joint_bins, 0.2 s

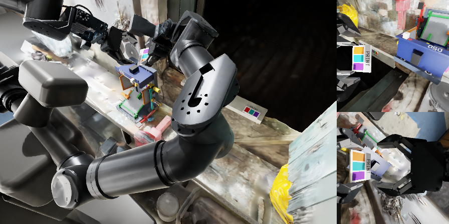R joints 45 -139 -62 -103 -65 -2 50, 433 10 420, 2 74 -67, 75 42 50, 69. L joints -4 157 34 -129 -53 -22 2, 403 50 424, 64 -37 -67, 76 43 49, 83. Camera 12 -461 824, 48 41 -77, 65 -76 0

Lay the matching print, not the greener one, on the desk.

128 128 128 128 128 128 128 129 128 128 128 128 128 128 128 200
